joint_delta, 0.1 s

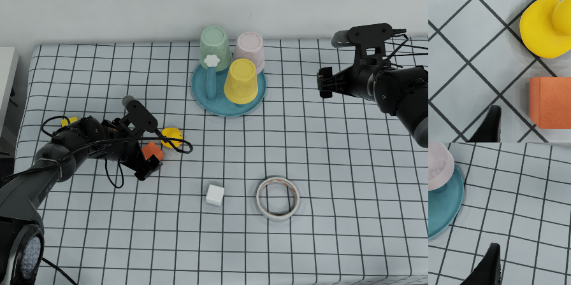R joints 7 97 -72 0 29 2, 457 -249 183, 64 6 -77, 9 -100 -1, 82. L joints -12 106 -61 -33 32 64, 379 154 55, 26 -33 -91, -78 -62 0, 84. Camera 34 29 845, 41 -3 -91, -7 -100 0

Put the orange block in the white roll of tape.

R500500500500500500501 L488519503482471514490
